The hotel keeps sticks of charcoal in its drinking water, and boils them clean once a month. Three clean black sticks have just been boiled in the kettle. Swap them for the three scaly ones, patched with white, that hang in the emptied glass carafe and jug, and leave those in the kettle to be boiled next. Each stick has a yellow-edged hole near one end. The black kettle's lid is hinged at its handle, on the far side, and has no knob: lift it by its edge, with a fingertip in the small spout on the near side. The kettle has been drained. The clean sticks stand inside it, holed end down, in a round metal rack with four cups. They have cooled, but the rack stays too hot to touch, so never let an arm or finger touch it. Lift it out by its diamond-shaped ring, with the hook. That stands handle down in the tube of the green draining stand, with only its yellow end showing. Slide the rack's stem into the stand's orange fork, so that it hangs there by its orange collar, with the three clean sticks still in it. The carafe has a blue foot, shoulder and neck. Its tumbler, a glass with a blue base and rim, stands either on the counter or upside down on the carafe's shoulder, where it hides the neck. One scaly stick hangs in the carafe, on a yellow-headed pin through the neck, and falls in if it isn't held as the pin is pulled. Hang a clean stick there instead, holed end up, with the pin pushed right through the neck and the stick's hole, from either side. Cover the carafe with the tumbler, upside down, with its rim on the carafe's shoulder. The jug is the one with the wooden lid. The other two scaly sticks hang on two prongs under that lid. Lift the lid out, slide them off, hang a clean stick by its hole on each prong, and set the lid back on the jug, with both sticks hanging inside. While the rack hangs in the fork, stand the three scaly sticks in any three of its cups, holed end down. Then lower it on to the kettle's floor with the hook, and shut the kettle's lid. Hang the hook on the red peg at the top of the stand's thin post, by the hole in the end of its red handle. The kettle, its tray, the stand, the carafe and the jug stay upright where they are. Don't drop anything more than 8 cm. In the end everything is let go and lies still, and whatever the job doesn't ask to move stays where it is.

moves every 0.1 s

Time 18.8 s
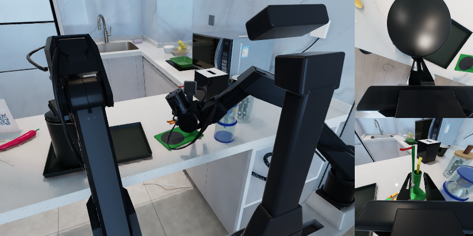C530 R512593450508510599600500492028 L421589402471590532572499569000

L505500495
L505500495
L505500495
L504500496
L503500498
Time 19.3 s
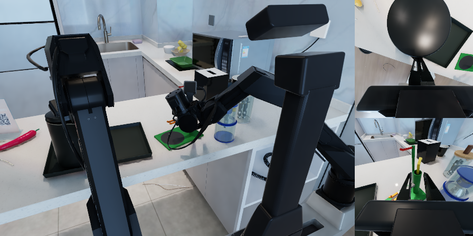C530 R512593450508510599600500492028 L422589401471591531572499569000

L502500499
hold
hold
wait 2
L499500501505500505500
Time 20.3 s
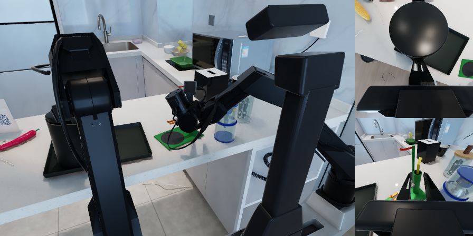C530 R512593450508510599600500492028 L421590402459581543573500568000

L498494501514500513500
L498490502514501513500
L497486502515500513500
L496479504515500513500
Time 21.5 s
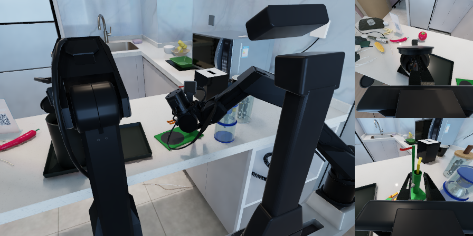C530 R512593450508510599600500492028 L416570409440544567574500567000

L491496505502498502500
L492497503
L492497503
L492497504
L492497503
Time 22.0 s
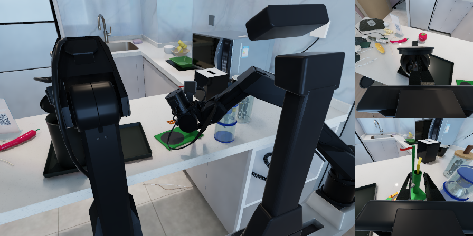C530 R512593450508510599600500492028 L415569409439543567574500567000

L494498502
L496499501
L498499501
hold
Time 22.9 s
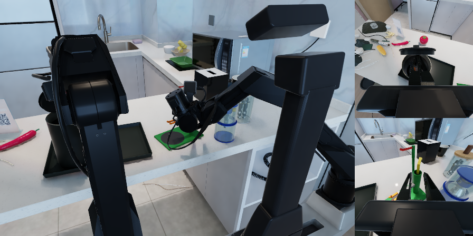C530 R512593450508510599600500492028 L411566412437541566573500569000

L479485521502498501500
L479492522502499501500
L481500521501500501500
L486505516
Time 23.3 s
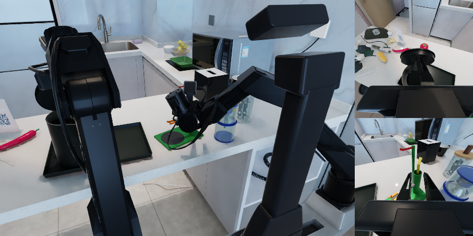C530 R512593450508510599600500492028 L404561419435537567572500570000

L490506512500500500500
L495505506
L499504502
L500503501
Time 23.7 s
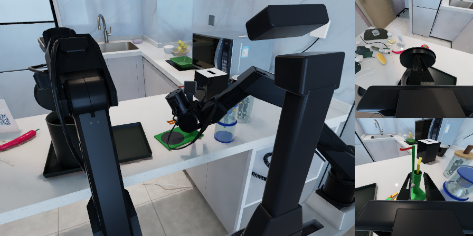C530 R512593450508510599600500492028 L402562421435536567571500570000

hold
L508504494498501498500
L515506487496501496500
L522512480493501493521
L528511476493501491521
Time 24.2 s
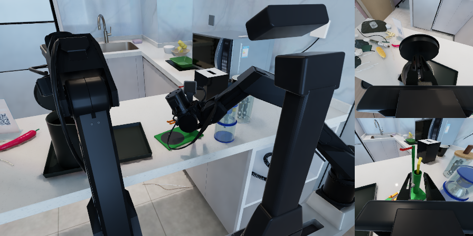C530 R512593450508510599600500492028 L405569417438547563571501570013

L525510480493501491538
L519510486493502492526
L516510489493502492537
L515510489494501492526
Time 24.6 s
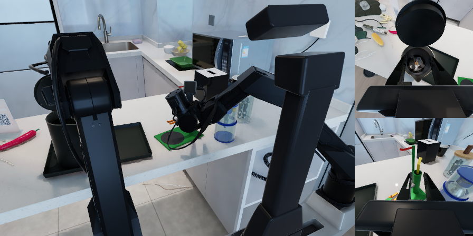C530 R512593450508510599600500492028 L411576411445562556572501570062

L513508491495500494524
L511506493496501496512
L508501497499501498506
L506498499
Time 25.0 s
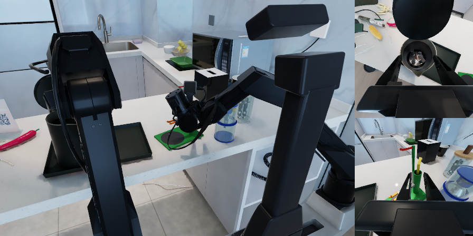C530 R512593450508510599600500492028 L413579409447567553571501570080

L505497500
L505497500
L505497500
L505497500
L504497499
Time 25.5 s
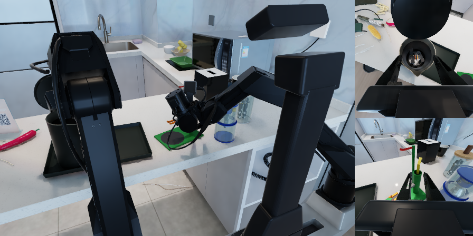C530 R512593450508510599600500492028 L414579409448567553572500570080

L502497499
L502496499
L501497499
L501498499
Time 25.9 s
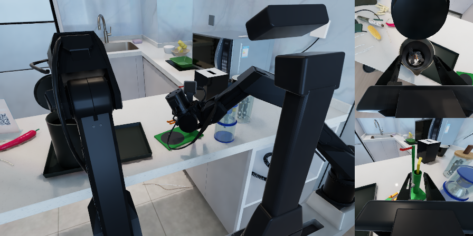C530 R512593450508510599600500492028 L414578409448566554572500570080

hold
hold
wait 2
R501499508
R503499516500501501500
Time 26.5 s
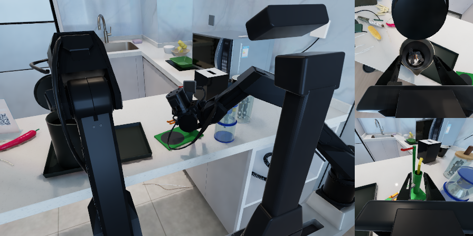C530 R512593451507510599600500493028 L414578409448566554572500570080

R506501524
R506503528
R504504521
R503503513500501501500
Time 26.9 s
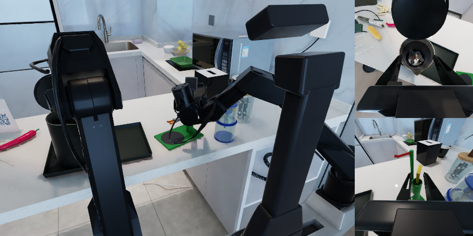C530 R513594459509510599600501491028 L414578409448566554572500570080

R501501506
R500500502
R500500501500500500472
R500501501500500500472
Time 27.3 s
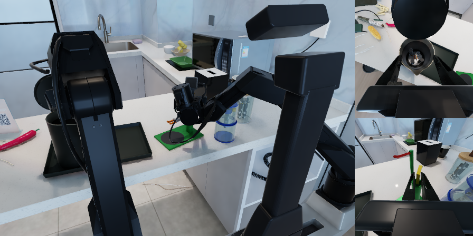C530 R513594460508510599600502491011 L414578409448566554572500570080

R500501501500500500486
R500501501500500500492
R500500501500500500492
R500500501500500500492
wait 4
R500492499
R499484497
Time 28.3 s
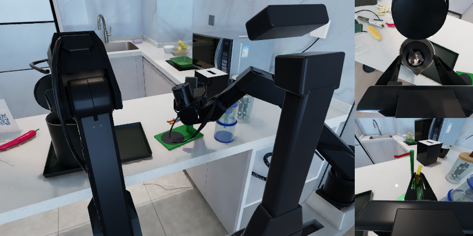C530 R513593460508511599600501492008 L414578409448566554572500570080

R499466497
R499450497
R500443497501500503492 L510499506505498489495
R501446497501500503492 L520499512511496478495
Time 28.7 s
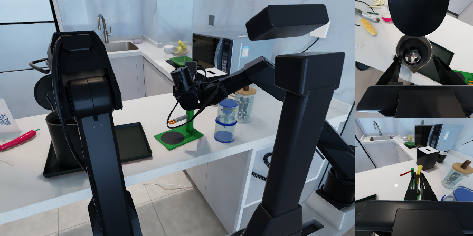C530 R513579461508511599600500492009 L418578409455569556569488571077

R500450496 L529496517513493470488
R499451496 L535498517512492463490
R499454496 L537497517509492461487
R500459496 L536498514506491460491
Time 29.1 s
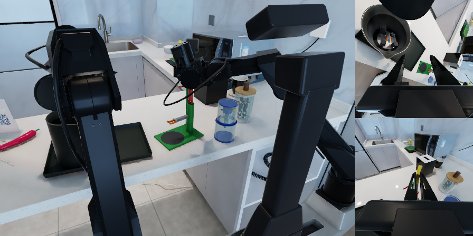C530 R513561461508511599600501492009 L433573414485573567541443571061

R493463490502498507492 L538496512503490458487
R487463485502495511492 L538494509500490458491
R468466467503488529492 L537491507496490458487
R453468453504483545492 L537489505494490457490
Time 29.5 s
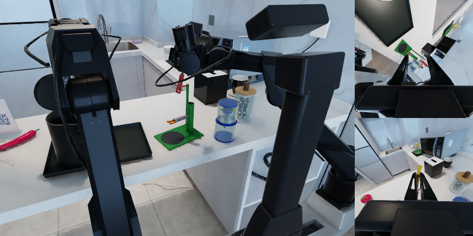C530 R505548454496508600595530502008 L450566416521570568487432573044

R449488451503482546492 L533499512494492466490
R455508459500484542492 L529511518493495475495
R469529471498487537492 L520517518495499487500
R477539476497488535492 L509521515496500496500
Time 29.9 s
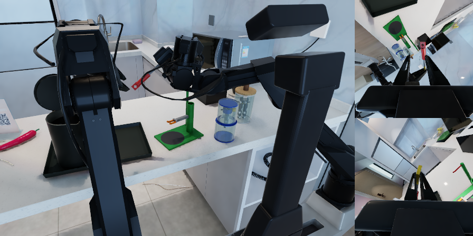C530 R489552441473497596557580519008 L461566420536564568464443574037

R489541480497490527492 L502516510
R496533482497491522492 L500512506
R501520487498494515492 L498510505
R503509490499496510492 L498509504
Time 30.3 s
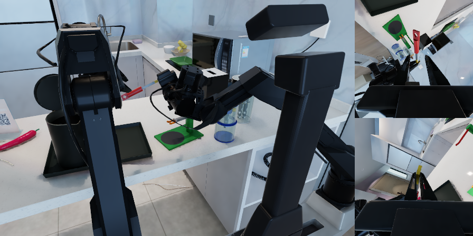C530 R487565436465491593531593520008 L461567421537564567464443574037

R502501492499497506492 L498509504
R501497494 L498509504
R500494495 L499507503
R500494496 L499504502
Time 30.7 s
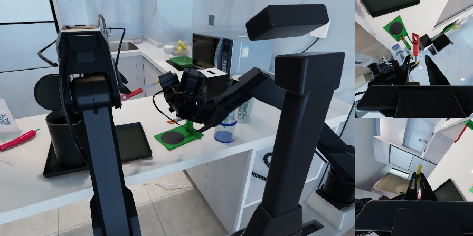C530 R487566436464491593529594520009 L461569422537565566463445575037

R500495495 L499502501
R500495495
R500496496
R501498498
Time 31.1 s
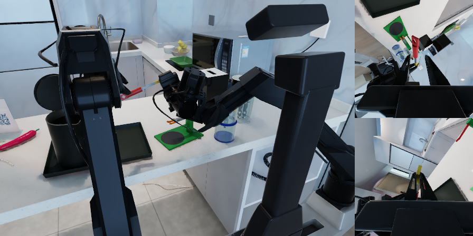C530 R487565435463491593528594520009 L461569422537565566463445575037

hold
hold
hold
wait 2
L502505502499499500500
